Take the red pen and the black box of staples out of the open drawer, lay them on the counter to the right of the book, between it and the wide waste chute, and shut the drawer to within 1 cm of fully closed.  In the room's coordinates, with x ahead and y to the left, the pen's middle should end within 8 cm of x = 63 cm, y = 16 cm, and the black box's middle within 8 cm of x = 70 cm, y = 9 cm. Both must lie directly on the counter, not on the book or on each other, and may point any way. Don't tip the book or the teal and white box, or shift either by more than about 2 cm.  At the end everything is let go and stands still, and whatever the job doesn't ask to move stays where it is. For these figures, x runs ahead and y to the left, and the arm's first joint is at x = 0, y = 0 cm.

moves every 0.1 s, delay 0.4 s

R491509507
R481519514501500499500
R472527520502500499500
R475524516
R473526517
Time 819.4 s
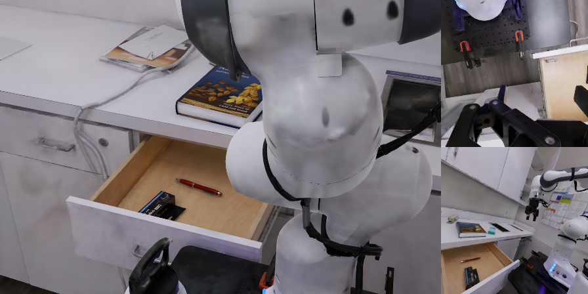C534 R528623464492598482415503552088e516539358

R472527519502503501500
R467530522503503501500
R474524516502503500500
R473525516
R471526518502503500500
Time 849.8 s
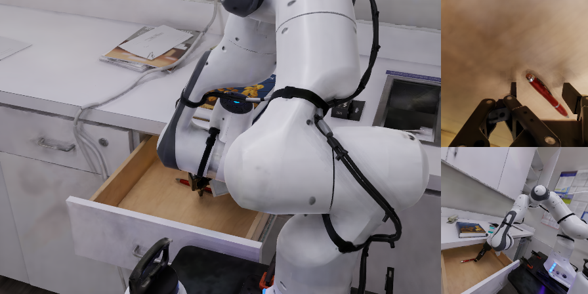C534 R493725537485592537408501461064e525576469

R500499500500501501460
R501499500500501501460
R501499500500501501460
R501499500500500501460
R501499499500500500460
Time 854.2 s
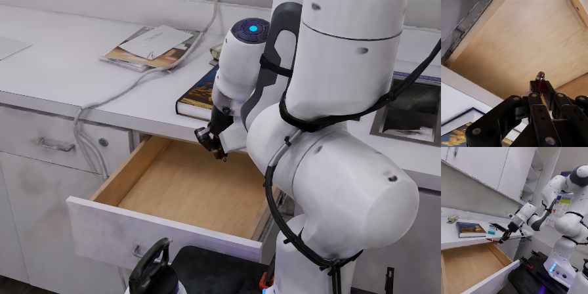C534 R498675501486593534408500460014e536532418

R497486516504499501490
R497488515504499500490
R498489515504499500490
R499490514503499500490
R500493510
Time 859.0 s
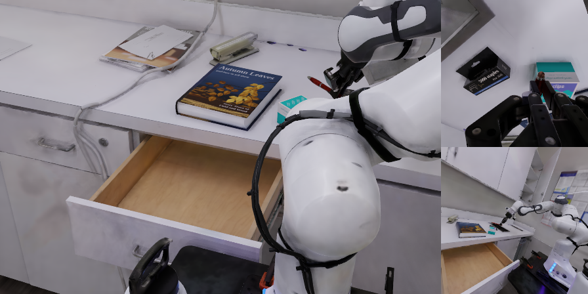C534 R566664546480592534414501448014e597567413

R497519509
R497518508
R497515508
R496512508
R496510507
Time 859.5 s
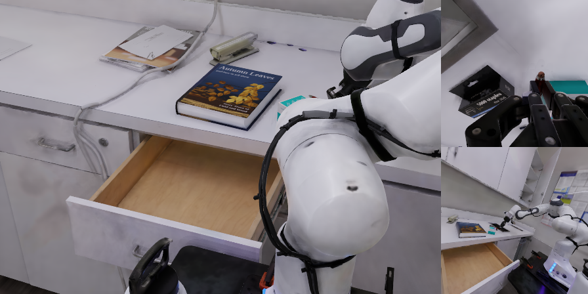C534 R568677547478592532415498447014e599573419

R496509507
R496509507
R495509507
R495506507
R495503507
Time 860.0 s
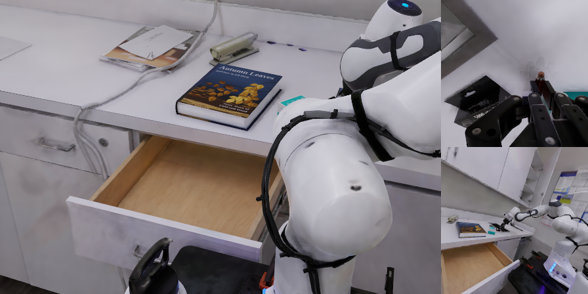C534 R568682547478592532416499446014e600575421

R495500507
R496499507
R496500506
R498500504
hold
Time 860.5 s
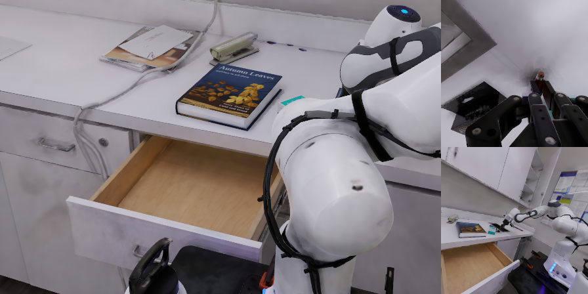C534 R568685547478592532416499446014e600577422

hold
hold
R501500498
R500499498
R500499498
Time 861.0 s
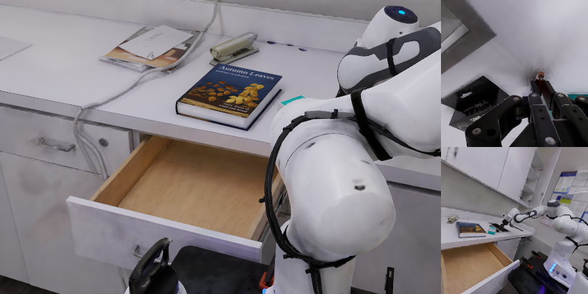C534 R567685549478592534416500446014e599577424

R500499498
R500499498
R500499498
R500499498
R500499498500500500514
R500499498500500500513
R500498498500500500513
R500498498500500500505
R496475495
R493451493
R481453483498504500500
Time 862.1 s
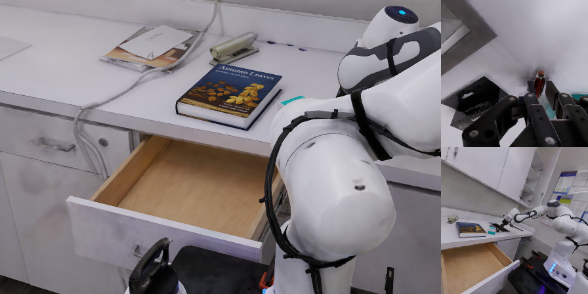C534 R567685549478592534416500446024e599577423

R472466471495507499500
R464484461493509499500
R470495466494508499500
R471497468496508499500e471460495
R472498469497509499500e468460497
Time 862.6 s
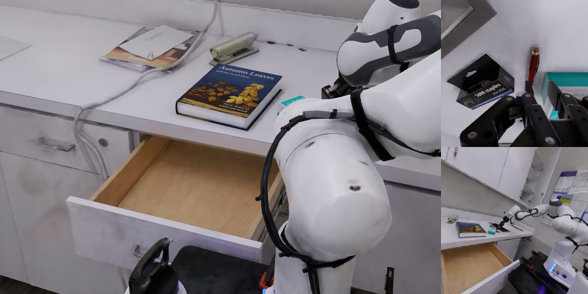C534 R564674550478590537415500448027e598572420

R469499468497510499500
R476499473498509498500
R475499474498509498500
R473498475498509497500
R468499473498509497500
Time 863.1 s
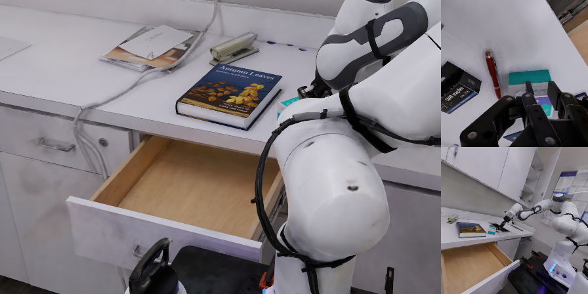C534 R551673539481592534410497456027e591561419

R474498479499507496500
R473497479499507496500
R472497479499508496500
R467497476499509496500e444468502
R472496481500507496500e450473501
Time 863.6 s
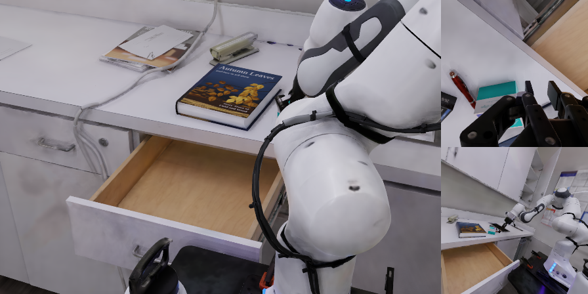C534 R539674529483593532406494467027e580551419

R471496480500507496500
R470495479500508496500
R465496477499509497500
R470496481500507497500
R469496481500507497500e446482493
